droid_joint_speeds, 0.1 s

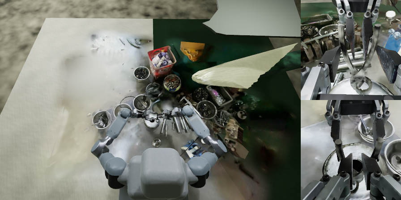R joints -32 47 -12 87 21 -10 -65, 447 -39 327, 1 85 -53, 100 0 1, 14. L joints 36 -56 11 -77 -28 -3 64, 448 -36 333, -1 -97 -26, -100 1 -1, 50. Camera 60 46 1557, 41 -1 -91, -1 -100 1

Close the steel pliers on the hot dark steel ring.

[0.06, -0.02, 0.02, 0.08, 0.04, -0.12, -0.04, 1.00, -0.01, 0.05, -0.04, -0.12, -0.04, 0.11, 0.00, 0.89]
